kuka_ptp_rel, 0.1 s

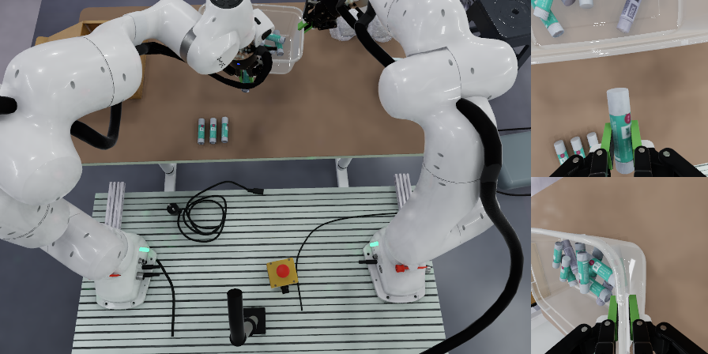R joints 24 26 -17 -98 56 121 -15, 664 -160 97, 6 64 -77, -7 -77 -64, 15. L joints -33 3 -9 -119 6 131 -37, 452 20 138, 15 -7 -99, -11 -99 5, 22. Camera -163 -17 1006, 34 -1 -94, -3 -100 0

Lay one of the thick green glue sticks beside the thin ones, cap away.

R: GRIP(0.0)
L: PTP_REL {A1 -0.50, A2 -2.52, A3 -0.76, A4 -4.74, A5 0.80, A6 1.56, A7 -3.68}
L: GRIP(0.1)
